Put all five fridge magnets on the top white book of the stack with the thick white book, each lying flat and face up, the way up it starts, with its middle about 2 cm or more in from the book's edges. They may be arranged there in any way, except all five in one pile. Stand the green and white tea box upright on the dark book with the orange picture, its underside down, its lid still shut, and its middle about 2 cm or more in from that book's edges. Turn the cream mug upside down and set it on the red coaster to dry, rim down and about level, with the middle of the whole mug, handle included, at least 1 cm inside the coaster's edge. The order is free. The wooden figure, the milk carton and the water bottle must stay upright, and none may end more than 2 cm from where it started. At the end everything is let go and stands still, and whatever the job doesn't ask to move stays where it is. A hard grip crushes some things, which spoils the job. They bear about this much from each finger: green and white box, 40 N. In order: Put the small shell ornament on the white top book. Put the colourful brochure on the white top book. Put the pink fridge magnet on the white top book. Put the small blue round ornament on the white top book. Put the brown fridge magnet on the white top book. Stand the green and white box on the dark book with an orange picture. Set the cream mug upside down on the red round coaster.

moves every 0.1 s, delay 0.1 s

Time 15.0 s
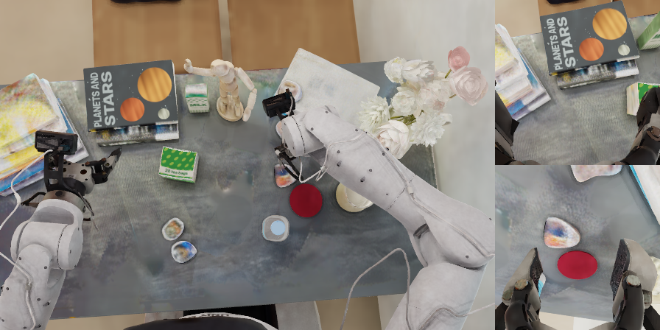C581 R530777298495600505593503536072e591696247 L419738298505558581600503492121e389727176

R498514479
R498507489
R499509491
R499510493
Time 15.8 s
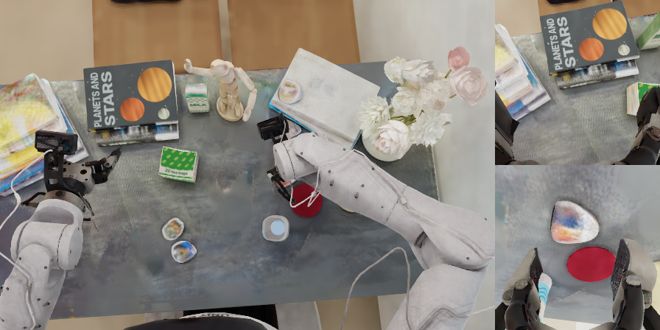C581 R528785289496600505593502536072e591698245 L419738298505558581600503492121e389727176

R500505496
R499505497
R499504497
R500503497
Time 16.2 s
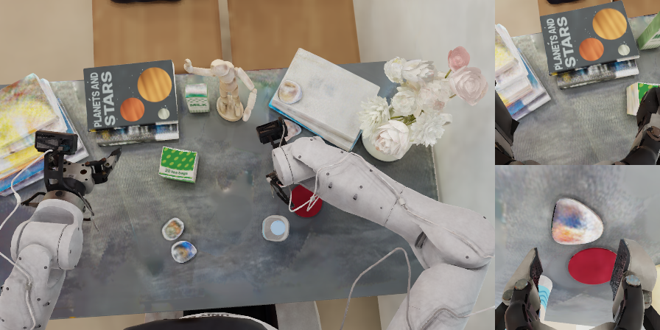C581 R528786288497600505593501536072e591697245 L419738298505558581600503492121e389727176

hold
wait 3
R500504500500501500500
R500506501500502500500
R500507500
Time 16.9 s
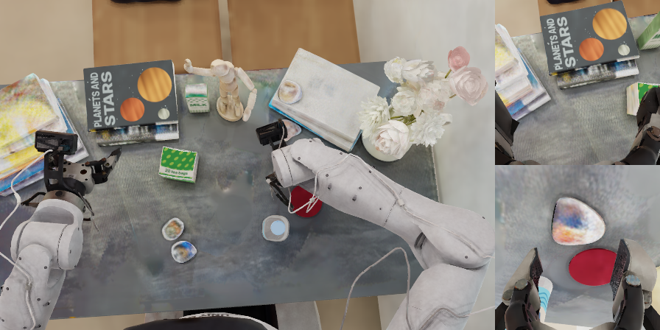C581 R528788288497600505594501535072e591698245 L419738298505558581600503492121e389727176

R499506501500502500500
R499507501
R499506501500502500500
R500506501
